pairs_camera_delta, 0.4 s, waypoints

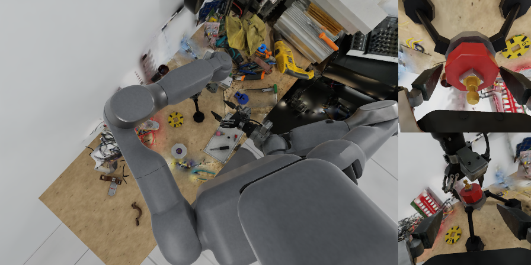R 84 -116 913, -75 -59 30, 66 -60 45, 88. L -29 -211 983, -31 4 95, -35 92 -15, 88. Camera 1094, 0 -12 -99

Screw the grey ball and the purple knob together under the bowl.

R: position x=+0 y=+0 z=+0 rotation rx=+0.0 ry=+0.0 rz=-0.1 grip=+1 | L: position x=-1 y=-1 z=+1 rotation rx=+0.1 ry=+0.0 rz=+0.1 grip=-40
